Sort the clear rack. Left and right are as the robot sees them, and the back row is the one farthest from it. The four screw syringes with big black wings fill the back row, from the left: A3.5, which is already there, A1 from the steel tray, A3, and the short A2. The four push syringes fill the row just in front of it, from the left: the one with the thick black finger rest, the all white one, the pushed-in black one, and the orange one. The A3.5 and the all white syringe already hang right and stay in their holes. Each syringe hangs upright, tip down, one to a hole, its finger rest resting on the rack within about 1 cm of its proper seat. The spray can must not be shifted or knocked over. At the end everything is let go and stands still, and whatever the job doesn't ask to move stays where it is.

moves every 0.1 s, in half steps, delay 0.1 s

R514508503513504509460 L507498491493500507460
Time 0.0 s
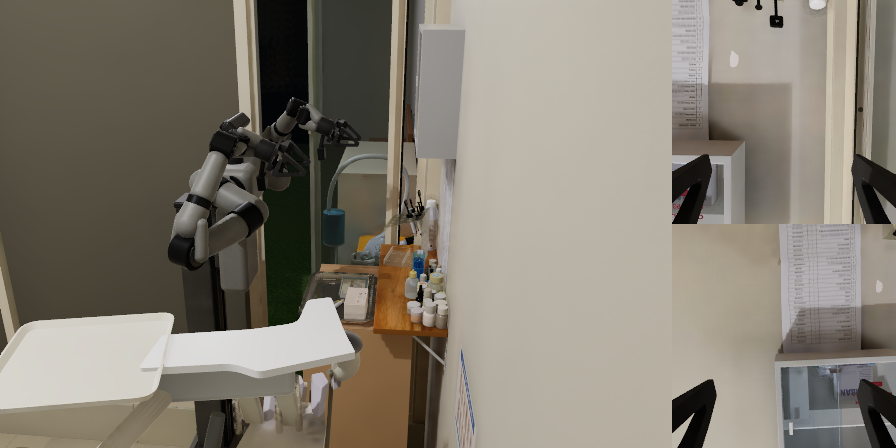C520 R479602641592539496507493600089e405644597 L519602732592538490511500599089e438624805

R527514505526508515460 L514494482483500514460
R535522507530510519460 L520494478480498518460
R533526507528512519460 L520494480482496518470
R533528507528512519475 L520496480484496518486
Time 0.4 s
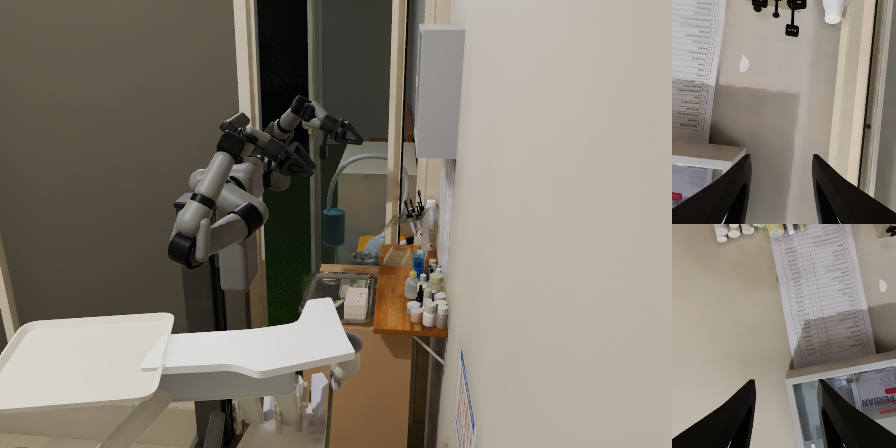C520 R484605642587549498515476596030e406643596 L522603729588545486510511599033e440620804

R535528505528514521492 L522496482484494516500
R535530505528514521500 L522496484484494516500
R532534503526516521500 L525498485484494518500
R530538503526516519500 L527498485484492518500
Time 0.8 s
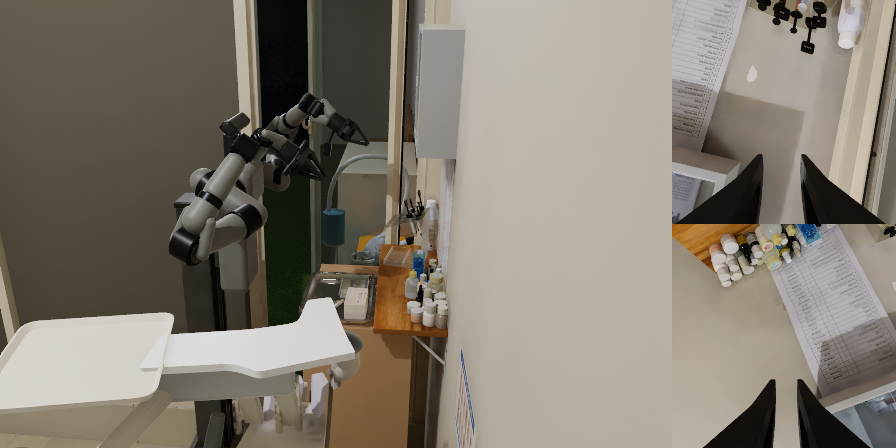C520 R491610642579561501530459586013e407640595 L526603725582554483504524597023e444614802

R530538501524516520500 L525500485484490518500e525484485
R530540499524518522500 L525502485484490518500e524486483
R530540499524520522500 L531516489484488522500
R526546497522520520500 L531520491486488522500
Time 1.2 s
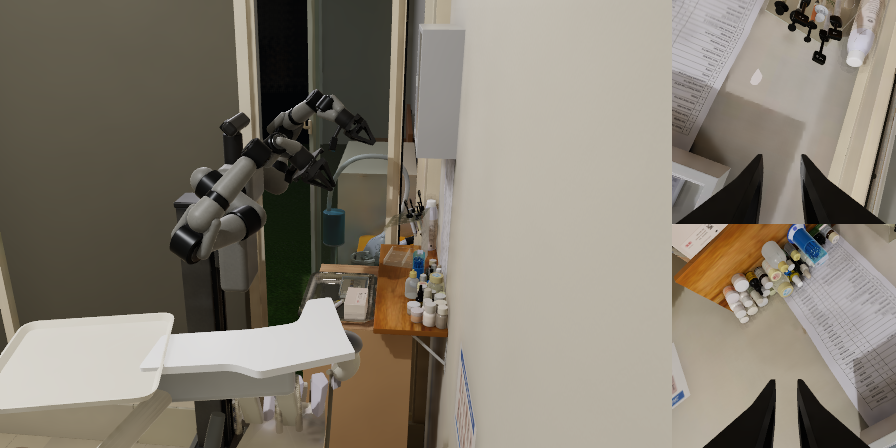C520 R497618642570572504548449571013e408638595 L531603722577561481495535593023e448610800

R524548498520520520500 L527508489488488517500
R522548496520522522500 L527510491488486517500
R522548496520522522500 L529514493488486519500
R518554496518524522500 L530516495488484519500
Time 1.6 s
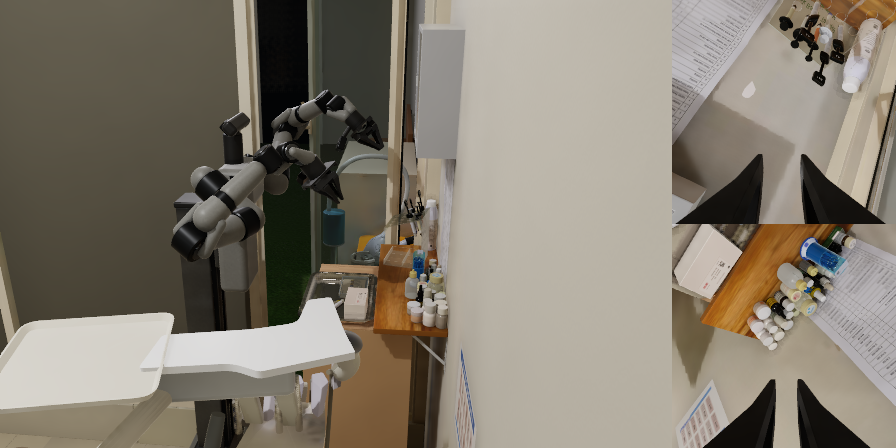C520 R502627640559580506567447553013e409637594 L537606720570569482481542589023e452605797

R516556494518524520500 L530516495488484519500
R514556495516524520500 L527518493490484519500
R511558493516526520500 L530518497492482517500
R507560493514526523500 L528520497492482517500
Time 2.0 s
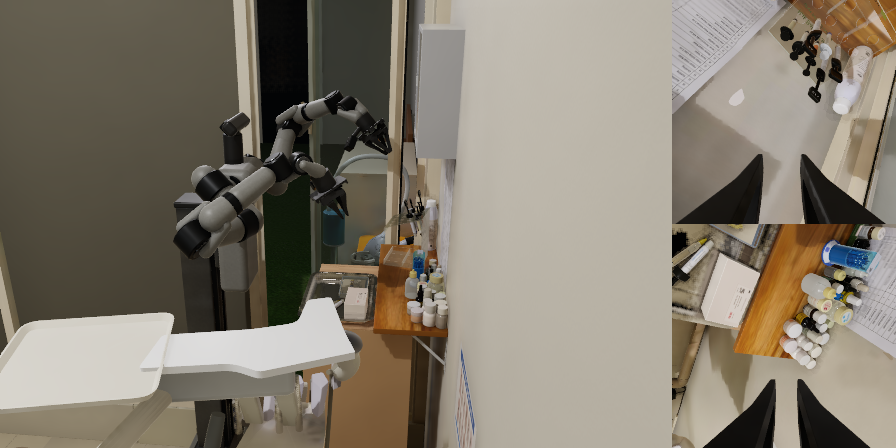C520 R505638638547588508583453531013e411635593 L543609719562576484466545582023e456601793

R503560492512526523500 L528522497492482517500
R499560490510526521500 L528522499492482517500
R497564490510526521500 L528522499492482517500
R493566491510528523500 L526524501492480517500
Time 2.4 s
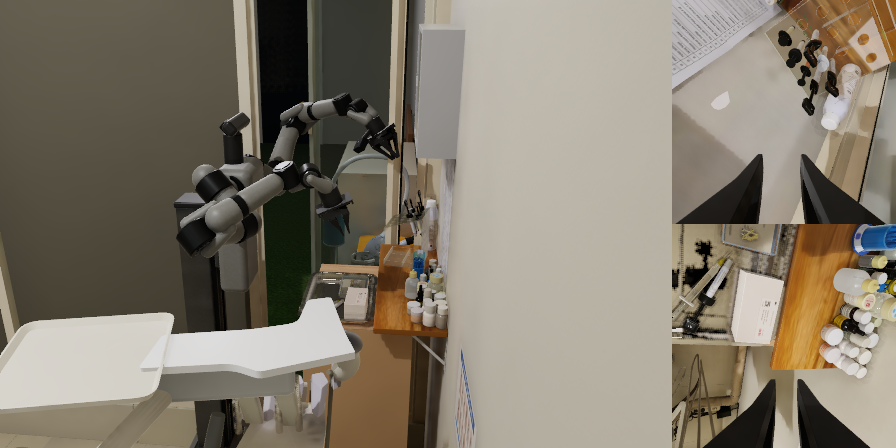C520 R505650636535593509593464508013e413634593 L548614718555582486451545574023e460598789

R491564491508528523500 L526524501494480517500
R487562489506528521500 L524526502496480517500
R483562490506530521500 L524526502496478517500
R477562490504530522500 L522528502495478515500
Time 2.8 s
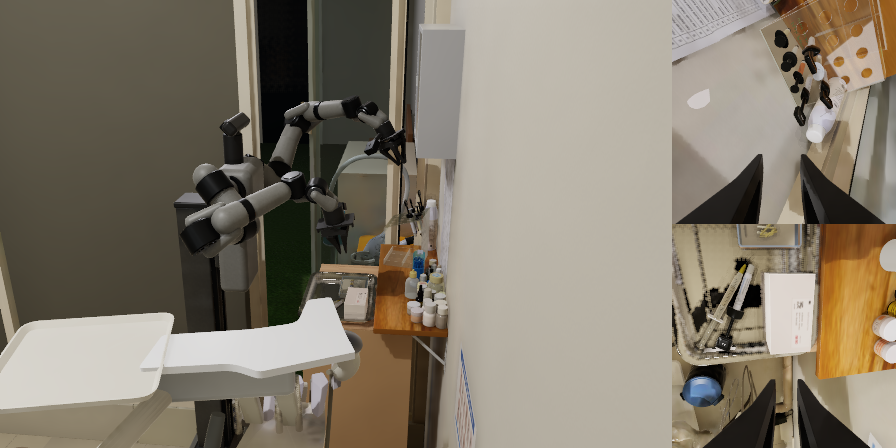C520 R503662633521597509597480485013e415633593 L553619718548587490436542564023e464596784

R475564490504528522500 L522530504495480515500
R473566491502526522500 L523536506495480515500
R471568493500526520500 L525538506495480513500
R479548496499518514500 L516530502497486510500
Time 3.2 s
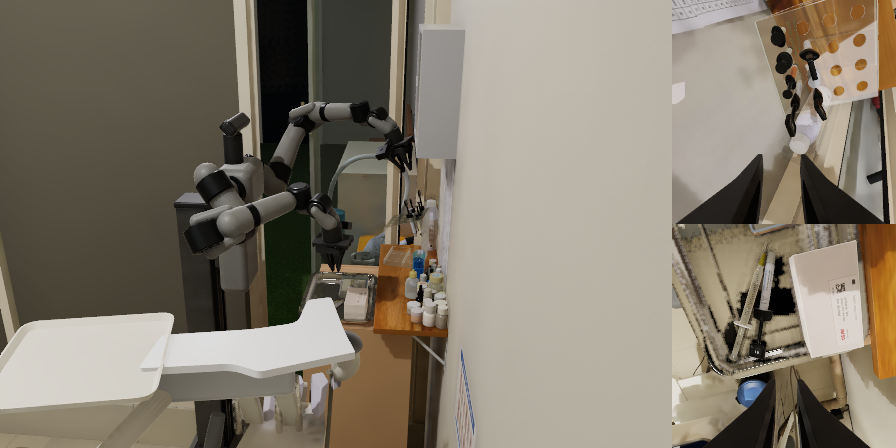C520 R498675631508599509593496463013e417633592 L558625719540591494424537553023e468595780

R482542498499512512500 L514526501499488506500
R483540496499514508500 L514524503498488504500
R482542498499512510500 L514524503499490506500
R484534500499508510500e510494497 L512520503497492506500
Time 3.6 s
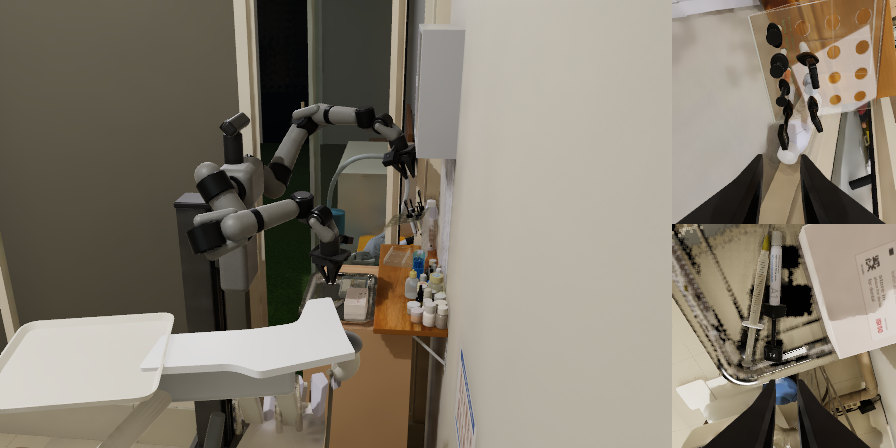C520 R494684630501600508588503453013e419634592 L560631720536593497418533546023e471595777

R488526501499506506500 L510514501496494502500
R496510500498504500500 L508510501498496502500
R504504500 L508512501e503496494
R502508502 L508512501
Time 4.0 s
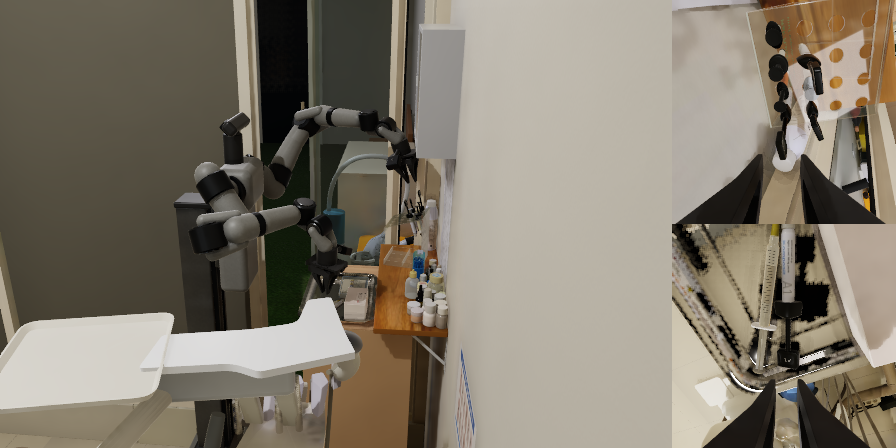C520 R491690629496600508585507448013e419634592 L562635720534594497415532543023e472596776

R502508502 L506508499
R502510502 L504504496
R502510504 L504508498
R502510502 L506508497
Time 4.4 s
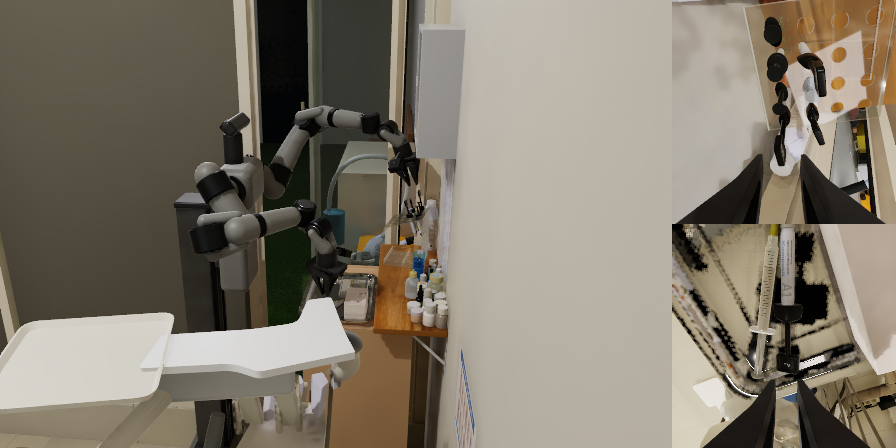C520 R491692630497600508585507448013e420634592 L563637720533594497415531542023e473596775

R504506502 L504508498
R504500500e506490497 L502504498
R504496500e506488497
R506492501
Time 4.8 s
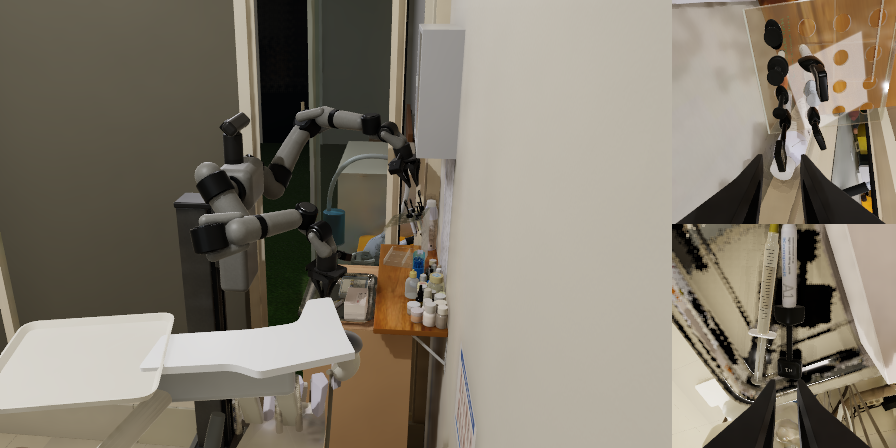C520 R490694630495600508585508448013e420634592 L563638720533594497415531542023e473596775

R508492501
R504494502
R504496500
hold
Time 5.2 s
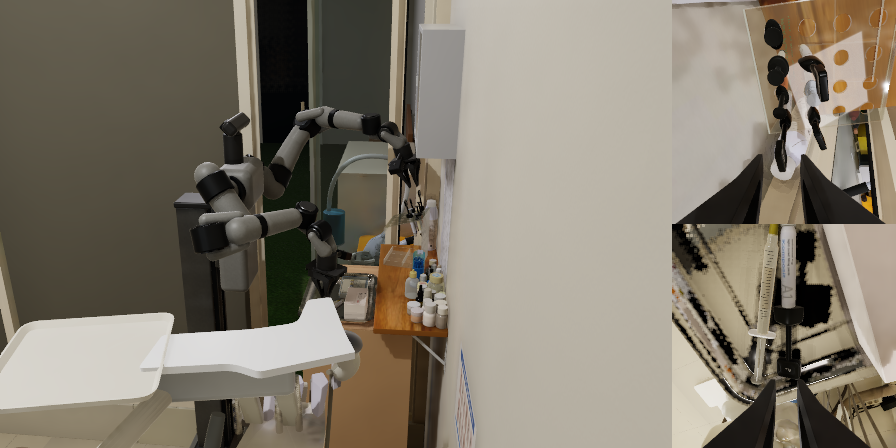C520 R491694630496600508585507448013e420633592 L563638720533594497415532542023e473596775

hold
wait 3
R498514496 L506512495
R495528492 L507524491
R493524493 L503520494
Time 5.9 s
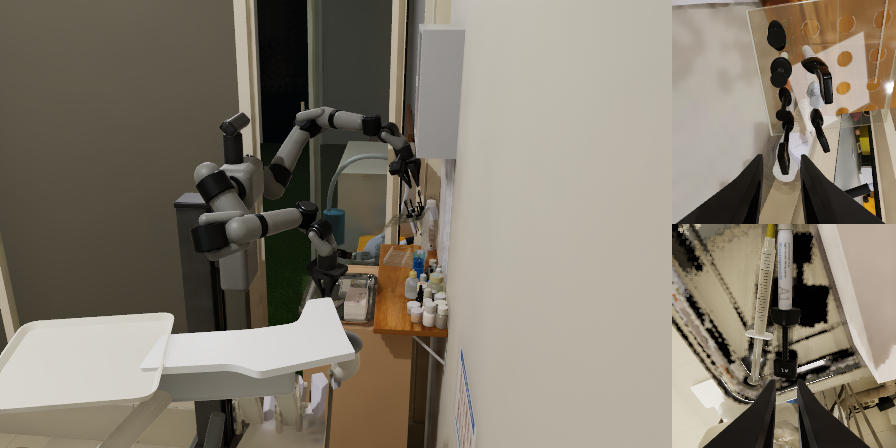C520 R492694630498600507586506449013e420633592 L564639719534594497415532543023e474596775

R492528501 L504518498
R498528504 L506516499
R495530507 L506518501
R494524503 L504514504
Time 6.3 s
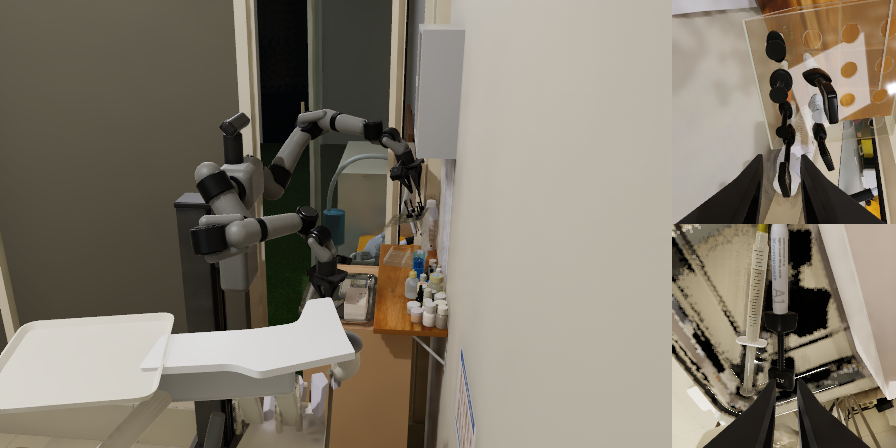C520 R492698629498600507586505449013e420635592 L565643718533594496416532543023e475598774

R496518502 L504510502
R496518502e512486495 L504510502
R496518502e512484495 L504514502
R504502504 L506514503
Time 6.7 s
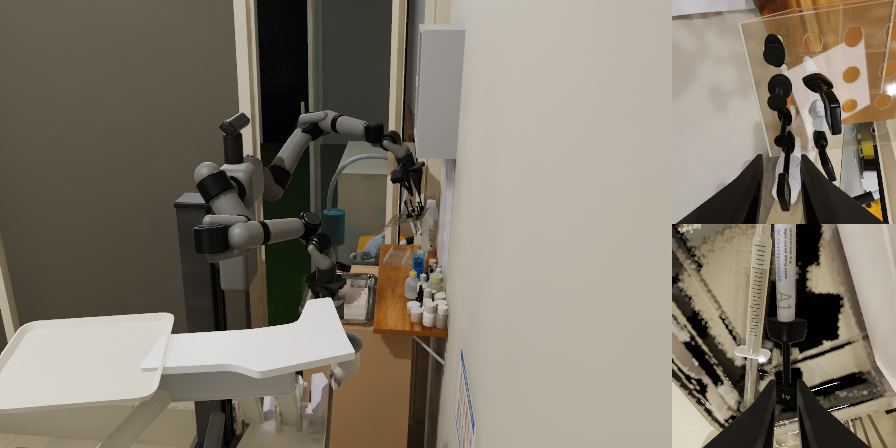C520 R490704630495600508585508448013e422634592 L565645717533594496416532543023e476598774

R508502499 L506512503
R500508502 L504508504
R498504502 L502504504
R498504500 L502500504
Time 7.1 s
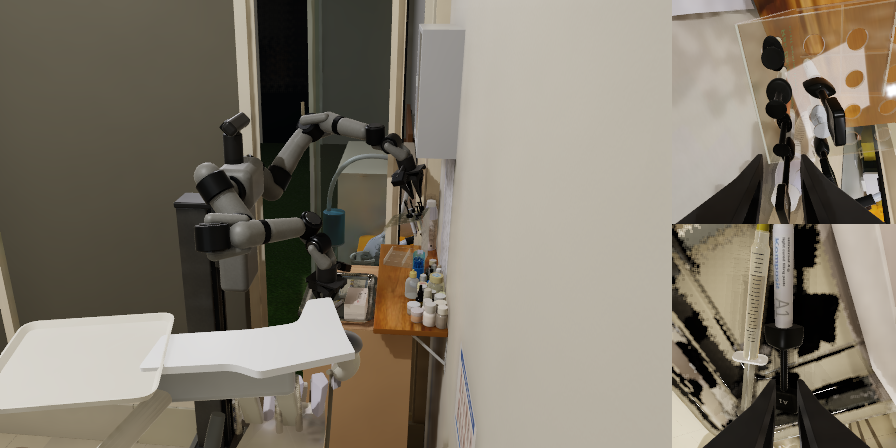C520 R491703630497600507586506449013e422633592 L566647717533594496415531543023e476599773

R498504500 L502500504
R498504500 L502500504
R498504500
hold
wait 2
